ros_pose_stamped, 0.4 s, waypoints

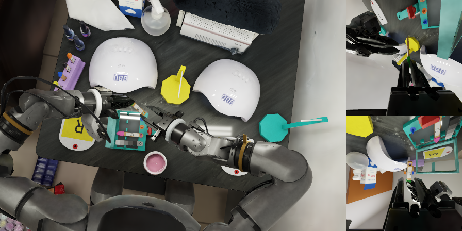R 250 33 129, 39 76 -52, -90 44 -2, 23. L 269 81 136, 30 -76 -58, 32 65 -69, 5. Camera 146 30 859, 15 -9 -99, 17 -98 11
right_pose: {position: {x: 0.2503, y: 0.0326, z: 0.1288}, orientation: {x: -0.466, y: 0.739, z: 0.249, w: 0.419}}
right_gripper: {position: 0.0229}
left_pose: {position: {x: 0.2695, y: 0.0810, z: 0.1362}, orientation: {x: 0.086, y: 0.885, z: -0.408, w: 0.207}}
left_gripper: {position: 0.0052}

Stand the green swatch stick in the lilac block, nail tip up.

right_pose: {position: {x: 0.2449, y: 0.0281, z: 0.1309}, orientation: {x: -0.473, y: 0.735, z: 0.251, w: 0.415}}
right_gripper: {position: 0.0238}
left_pose: {position: {x: 0.2691, y: 0.1667, z: 0.1972}, orientation: {x: 0.106, y: 0.940, z: -0.227, w: 0.232}}
left_gripper: {position: 0.0000}
